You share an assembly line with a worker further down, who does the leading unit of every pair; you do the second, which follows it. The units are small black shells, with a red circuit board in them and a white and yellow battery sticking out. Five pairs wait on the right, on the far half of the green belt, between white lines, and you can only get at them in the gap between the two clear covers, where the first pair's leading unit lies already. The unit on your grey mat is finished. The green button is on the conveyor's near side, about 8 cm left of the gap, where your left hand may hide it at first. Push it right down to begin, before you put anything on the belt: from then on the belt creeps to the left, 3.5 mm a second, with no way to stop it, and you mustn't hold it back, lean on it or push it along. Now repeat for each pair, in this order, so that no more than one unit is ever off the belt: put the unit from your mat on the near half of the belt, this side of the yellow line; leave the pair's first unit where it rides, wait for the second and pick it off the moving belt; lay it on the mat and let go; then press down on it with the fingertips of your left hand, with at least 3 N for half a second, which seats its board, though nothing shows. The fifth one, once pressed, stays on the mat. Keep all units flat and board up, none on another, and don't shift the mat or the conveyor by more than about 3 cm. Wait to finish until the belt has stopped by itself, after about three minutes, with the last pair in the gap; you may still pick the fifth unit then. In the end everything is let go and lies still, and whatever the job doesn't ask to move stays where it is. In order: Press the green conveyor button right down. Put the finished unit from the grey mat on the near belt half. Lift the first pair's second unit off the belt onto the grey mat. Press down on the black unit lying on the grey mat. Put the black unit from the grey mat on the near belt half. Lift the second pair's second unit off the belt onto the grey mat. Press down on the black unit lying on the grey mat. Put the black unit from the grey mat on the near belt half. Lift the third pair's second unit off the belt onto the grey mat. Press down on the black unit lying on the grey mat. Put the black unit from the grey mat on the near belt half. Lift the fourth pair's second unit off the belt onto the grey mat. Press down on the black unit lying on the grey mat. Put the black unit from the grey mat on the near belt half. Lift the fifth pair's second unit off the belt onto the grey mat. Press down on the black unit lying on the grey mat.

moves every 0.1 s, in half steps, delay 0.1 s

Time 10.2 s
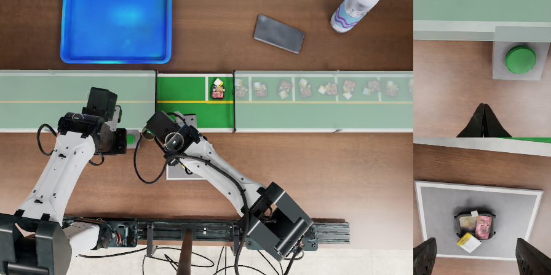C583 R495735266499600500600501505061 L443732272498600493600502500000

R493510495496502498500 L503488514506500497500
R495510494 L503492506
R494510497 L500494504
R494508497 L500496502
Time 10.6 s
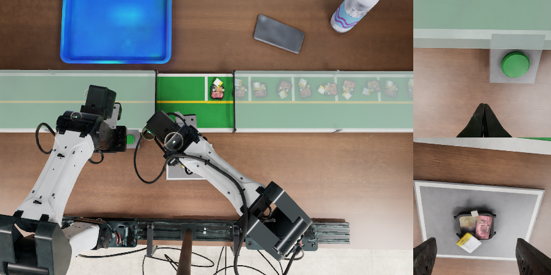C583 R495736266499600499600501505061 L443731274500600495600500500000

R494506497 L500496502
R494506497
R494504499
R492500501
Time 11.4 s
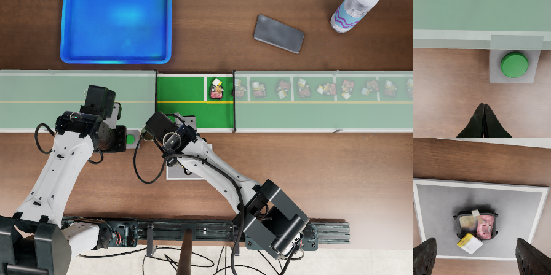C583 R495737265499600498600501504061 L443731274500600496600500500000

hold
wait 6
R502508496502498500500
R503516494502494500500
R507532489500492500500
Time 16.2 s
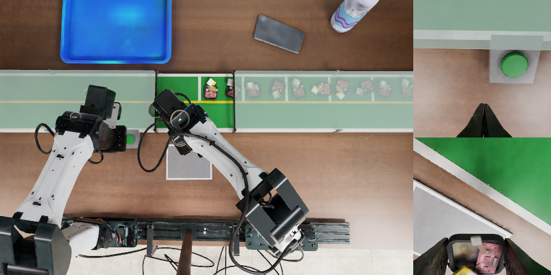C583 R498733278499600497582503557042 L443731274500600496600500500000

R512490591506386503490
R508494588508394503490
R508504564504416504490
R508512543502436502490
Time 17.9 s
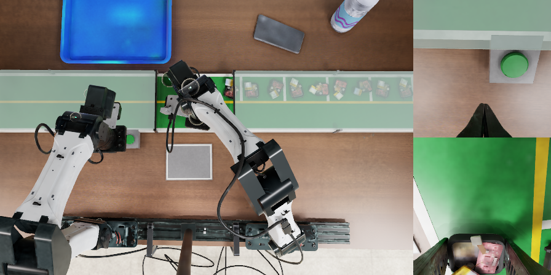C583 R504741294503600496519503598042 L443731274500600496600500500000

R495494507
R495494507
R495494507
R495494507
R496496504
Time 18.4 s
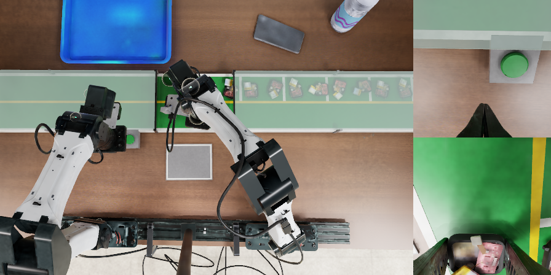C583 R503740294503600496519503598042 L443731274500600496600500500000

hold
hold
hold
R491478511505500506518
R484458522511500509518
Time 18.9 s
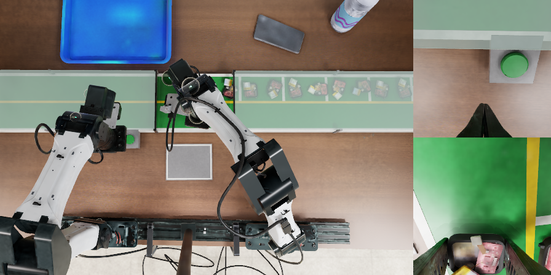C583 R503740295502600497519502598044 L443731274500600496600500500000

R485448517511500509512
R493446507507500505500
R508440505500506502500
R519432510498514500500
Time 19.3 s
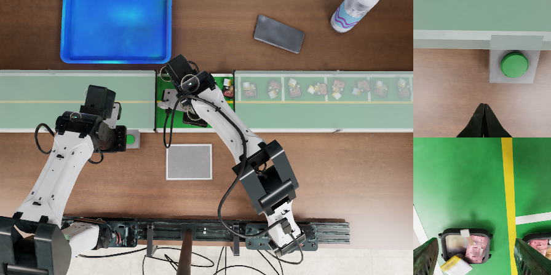C583 R502736297500600499519500598058 L443731274500600496600500500000

R541426534500532502500
R561426549502548502500
R565446554502556502500
R561468549500554502500
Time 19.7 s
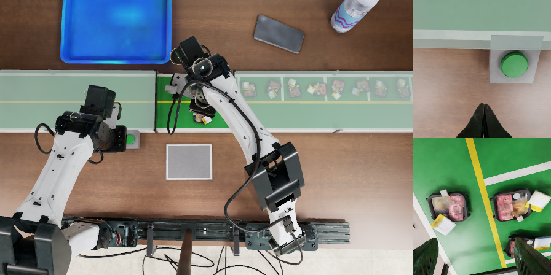C583 R509725304500600500533500594058 L443731274500600496600500500000

R547498528496544500500
R535516511492536499500
R524524498490526497500
R515528491490518497500
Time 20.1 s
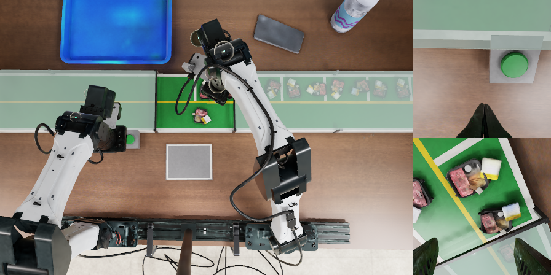C583 R517723310499600500552500585058 L443730274500600496600500500000

R509524489492512497500
R507518487494510499500
R505516486494508499500
R505516484494506499500
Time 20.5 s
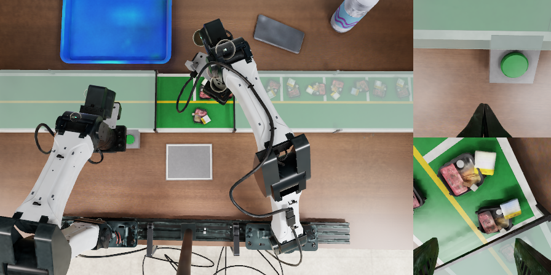C583 R518725310500600499556501583058 L443730274500600496600500500000

R505516484494506499500
R505514484494506499500
R505512484494506499500
R503508488496504498500
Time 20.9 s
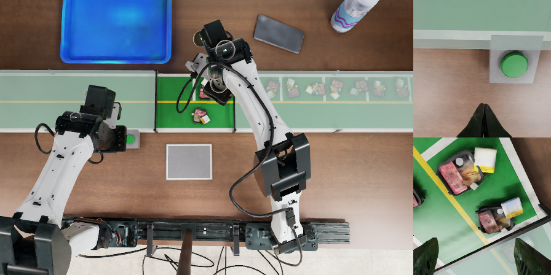C583 R519726310500600498557502582058 L443730274500600496600500500000

R503504492
R502500496
hold
R498494502
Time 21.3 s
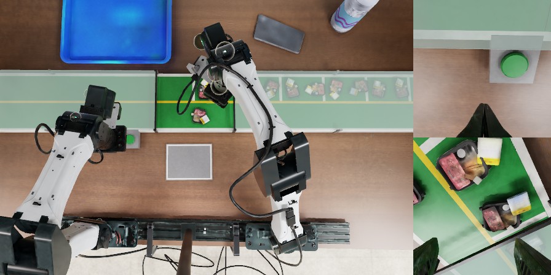C583 R519728308501600496558503581058 L443730274500600496600500500000

R498494502
R500494502
R498494502
R498494502
R498494502
R500494502
R500494502
R500494502
R500496502
R498496502
R500496502
R500496502
R500496500
R500496500
R500496500
R500496500
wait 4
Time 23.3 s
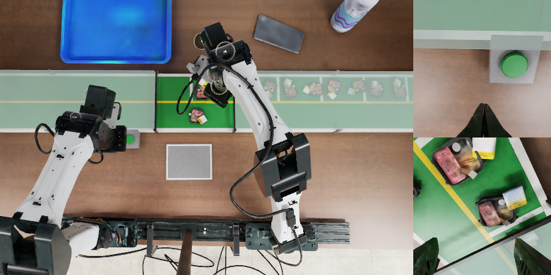C583 R519727308500600496558503581058 L443730274500600496600500500000

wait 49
R495492508502508502500
R491486515506518503500
R485486515504542504500
R483488516504564504500
R477490516504592504495
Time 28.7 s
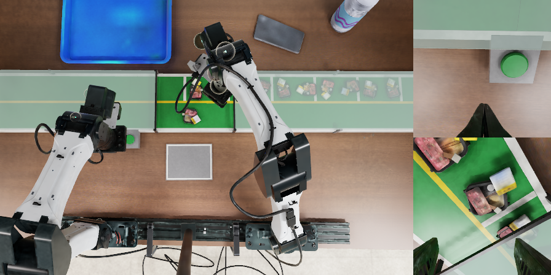C583 R519727308500600497563503578058 L443730274500600496600500500000

R475500512500612504495
R471506511500626504494
R471514509498636504500
R478530500494630501500
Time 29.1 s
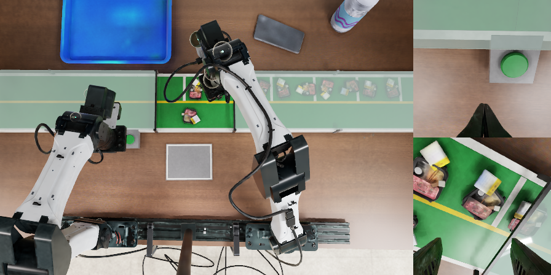C583 R516725309498600501594502533052 L443730274500600496600500500000

R481544494490620499500
R484548497492596499500
R486548499492576499500
R490546497492554499500
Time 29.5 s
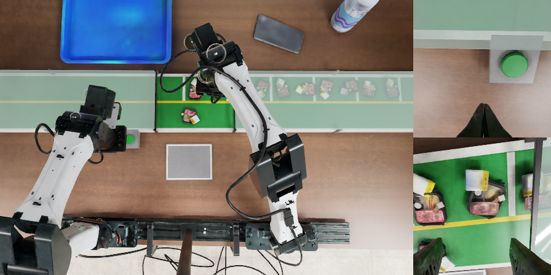C583 R513726309497600501598503480051 L443730274500600496600500500000

R493548495492538499500
R495550492492524497500
R497548490490516497500
R495542492490510497500
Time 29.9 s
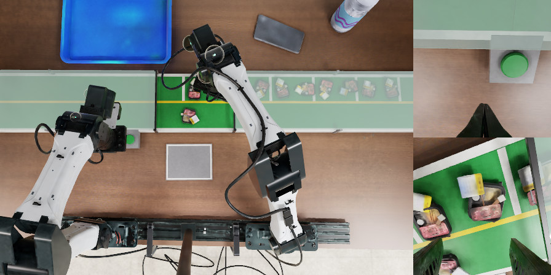C583 R512729309497600502593504463051 L443730274500600496600500500000

R497540492492506497500
R497538494492504497500
R497536492492502497500
R497534492492502497500
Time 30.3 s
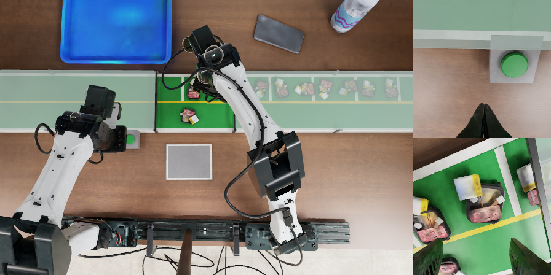C583 R512730309497600502592504461051 L443730274500600496600500500000

R497532492492502497500
R497528494492502499500
R498516496
R498504500
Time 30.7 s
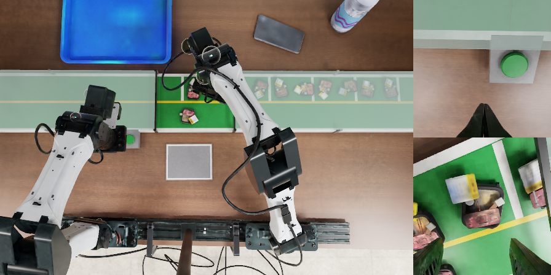C583 R512734308498600499592501460051 L443730274500600496600500500000

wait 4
R498504502502498500500
R496512504502496500500
R496520502
R496528500500494498500
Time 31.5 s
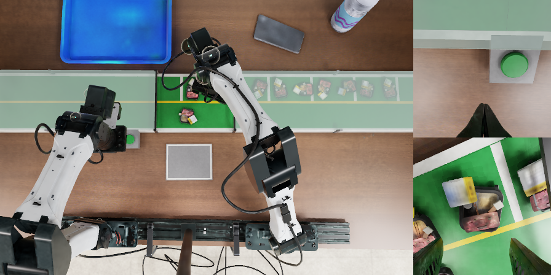C583 R512734309498600499592502460051 L443730274500600496600500500000

R498530496498494498500
R501530492498494498500
R501526492498494498500
R503520492498496498500
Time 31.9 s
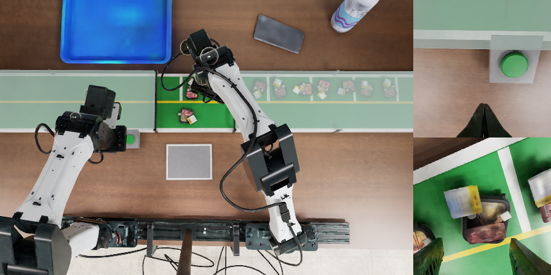C583 R511737309497600500592502460051 L443730274500600496600500500000

R501516494
R501514494
R501512492
R501512494
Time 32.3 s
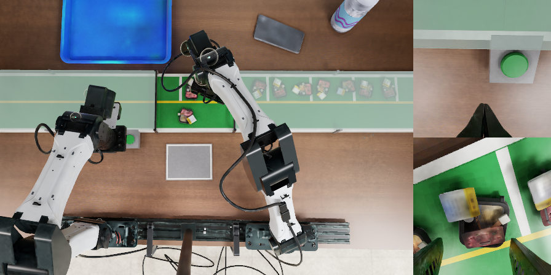C583 R511738309498600500592502460051 L443730274500600496600500500000

R501510494
R501510494
R501510494
R502506496
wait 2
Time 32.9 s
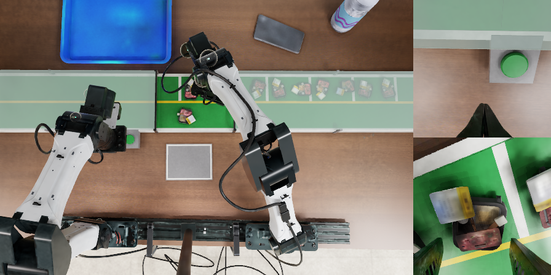C583 R511740308498600499592501461051 L443730274500600496600500500000

hold
R500500500500498500476
R500500500500500500476
R500500500500500500489
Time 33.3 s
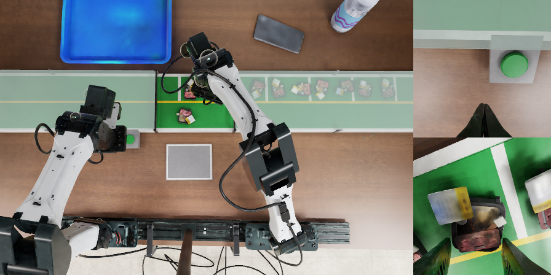C583 R511740308498600499592501462038 L443730274500600496600500500000

R500500500500500500491
R500500500500500500491
R500500500500500500491
R495476510506500503490
R490454521512500505490
R493450513508500505490
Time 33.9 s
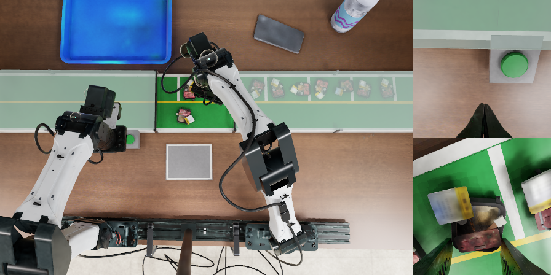C583 R511740308498600499593502462037 L443730274500600496600500500000

R498446502506498503490
R492432483508482503490
R485416463508466503490
R478414430510442505490
R474422410510426505490
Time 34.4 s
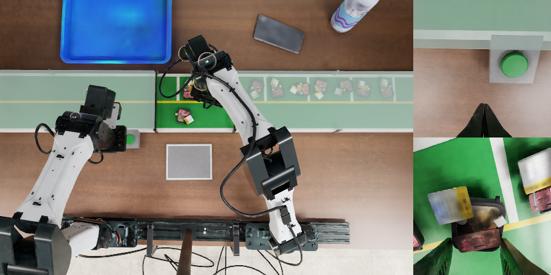C583 R510736304499600497596501472037 L443730274500600496600500500000

R475444398508414503490
R473460400508410505490
R475474400508408503490
R475480400508408503490
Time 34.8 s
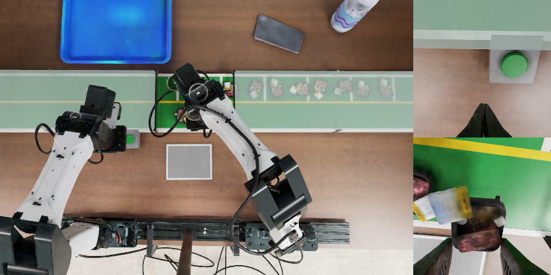C583 R506732285499600497599501514037 L443730274500600496600500500000

R473488400508408505490
R475496400508408505490
R480516411504416504490
R483532421502426502490
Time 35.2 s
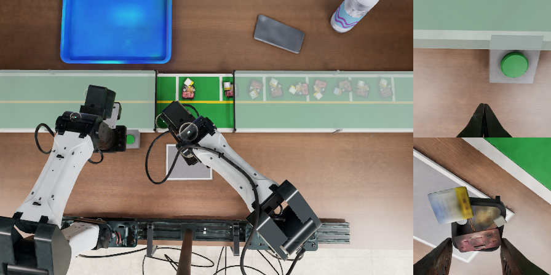C583 R502735267499600497581502558037 L443730274500600496600500500000

R491538447502446500490
R497534464502464500490
R497522488502480502490
R498518498502490502490
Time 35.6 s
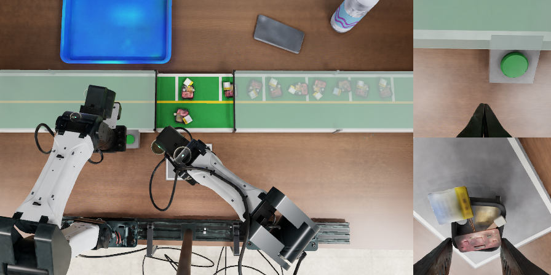C583 R501742258501600496563503578037 L443730274500600496600500500000

R498514500
R502512500
R502504500
hold
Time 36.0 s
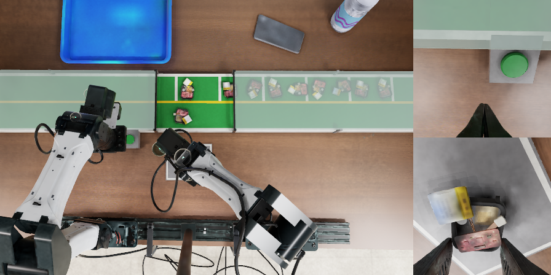C583 R500746257501600496559503580037 L443730274500600496600500500000

R498496502
R498496502
R498496502
R498496502
R498496502
R498496502
R498496502
R498498502
R498498502
R498498502
R498498502
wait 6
R487480511505500506520
R476464520509500511520
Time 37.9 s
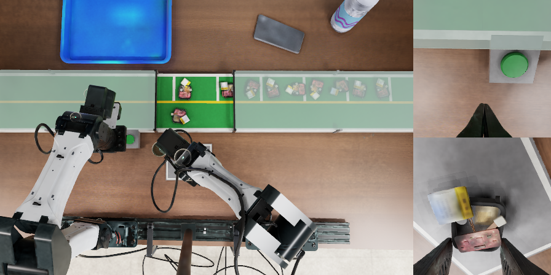C583 R500746257501600496559503581040 L443730274500600496600500500000

R478452520509500511513
R482440520509500511500
R517434515505500506500 L500494504504500500500
R553432511500500500500 L501486506506500499500
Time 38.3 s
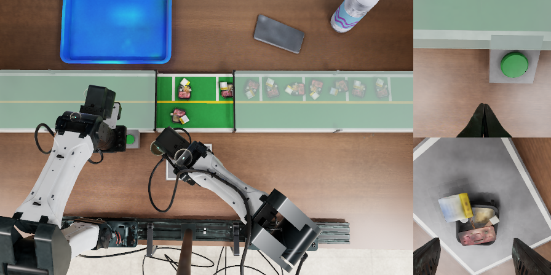C583 R499741259498600499559502581055 L443730274500600496600500500000

R591432526 L512480505508500499500
R616436544504500502500 L524478504508500499500
R637452546 L560486499
R646466539500492496500 L592492492502498498500
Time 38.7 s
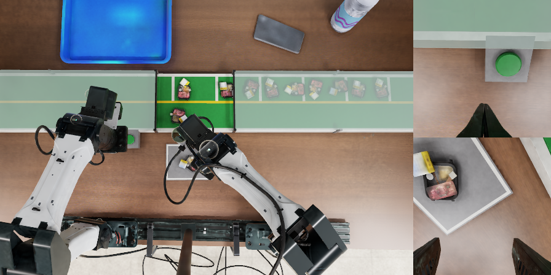C583 R513730264497600501562501579055 L446729274500600498600500499000

R636478534498488496505 L625496481
R621484531500486496505 L642500471500490498500
R594496520496486496500 L653510462498486498500
R575506507494488497500 L655516460496484498500
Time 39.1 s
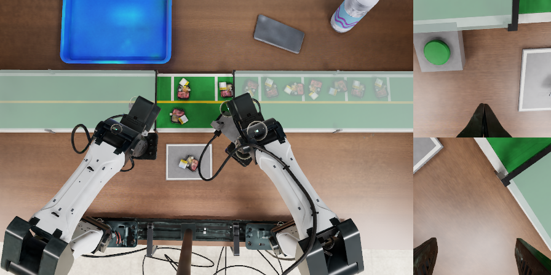C583 R535726272498600502562499578060 L467728269501600500600499492000

R552514497490490497500 L645520463496482498500
R539520490488492497500 L638526468498480498500
R525522488488494499500 L604532477498482498500
R519524486488496499500 L575536483498484500500
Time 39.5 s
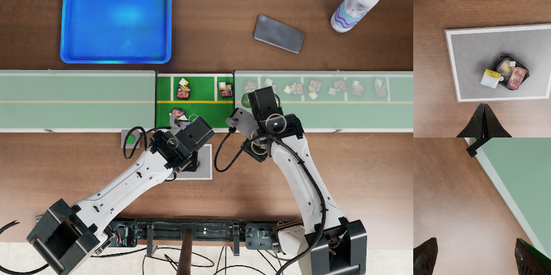C583 R542726275499600502559499580060 L488730263500600498600500493000

R513520485490498499500 L537540487496486502500
R511516485490500499500 L517544488496490504500
R509514487492502501500 L505536492496494504500
R507514487492502501500 L499534490496496504500
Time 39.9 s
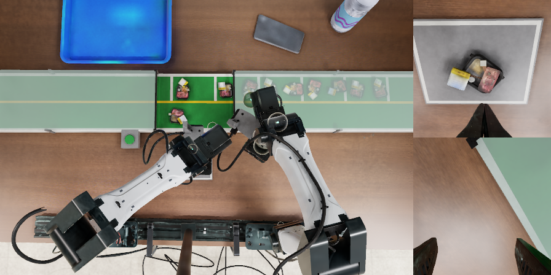C583 R544727274500600500557500582060 L497735260501600498600499499000

R507514487492502501500 L495530490497498506500
R507514489492502501500 L491530489495498507500
R505510492494502501500 L491528487495498507500
R501506492 L491526489495498507500
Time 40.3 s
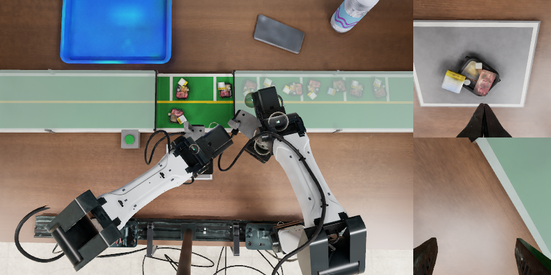C583 R545728273500600498558501582060 L498736260501600498600499500000

R499502494 L491526489495498507500
L491526489495500507500
L491522489497500506500
L495512494
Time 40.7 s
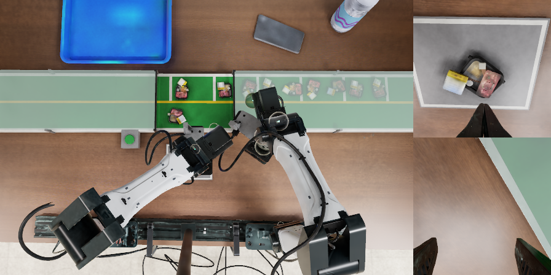C583 R545729273500600497558502581060 L497738260499600497600501500000

L500504498
hold
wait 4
L502510500
L504522500
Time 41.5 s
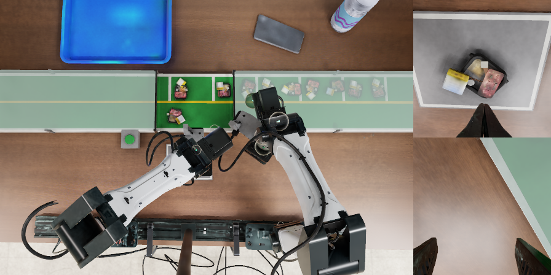C583 R545729273500600497558503581060 L497739259499600496600501500000

L502534498
L500540498
L498534498
L496528498
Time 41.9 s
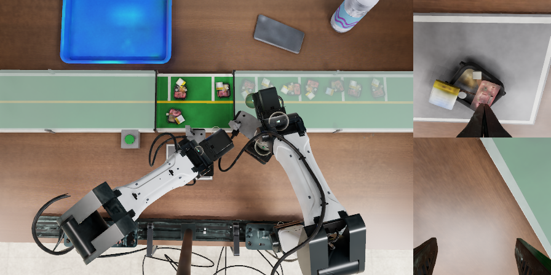C583 R545729273500600497558503581060 L498744259499600497600501500000

L496518498
L496516498
L496516498
L496516498
L496516498
L496516498
L496516498
L496516498
L496516498
L496516498
L496516498
L496516498
L496516498
L496516498
L496516498
L496516498
L496516498
L500492502502500498500
L503468506503500494500
R498494504502500500500 L481448512503500494500
R499488506506500501500 L459428514504500496500
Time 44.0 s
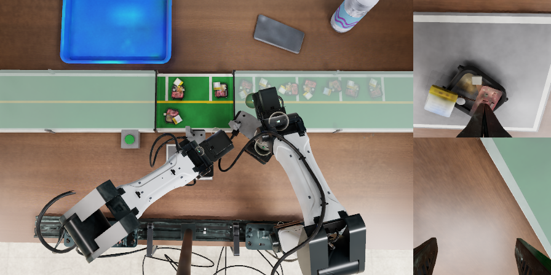C583 R545729273500600497558503581060 L498746259499600497600501500000

R488484503506500501500 L422418527505502493500
R480482498506502501500 L393422538505502493500
R447490493 L371438540506504495500
R419496489502504502500 L367448540506510497500
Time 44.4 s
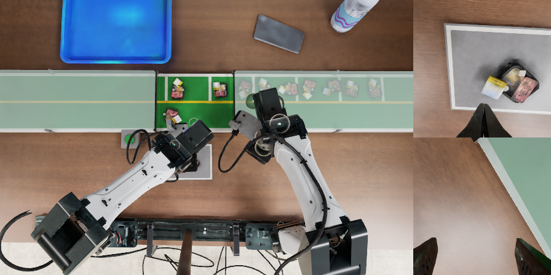C583 R544727273499600500558501582060 L484736262500600497600500505000

R387502476500508502500 L363458536504514498500
R370504465500514502500 L361462536504516500500
R358510460498518502500 L376468533506516499500
R352514463500522502500 L394472529506518499500
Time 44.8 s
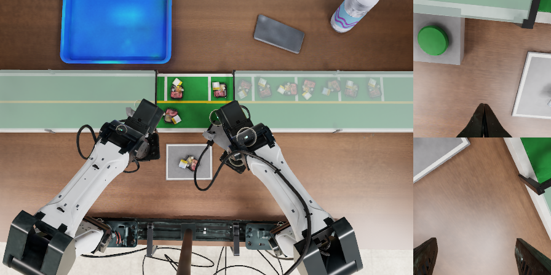C583 R526728266499600498555502584060 L461731269500600498600500508000

R363518472502524502500 L419482519504518500500
R377522477502524504500 L435490510500518500500
R416532481500522500500 L456494504500516500500
R446540483500518498500 L466500501498512500500
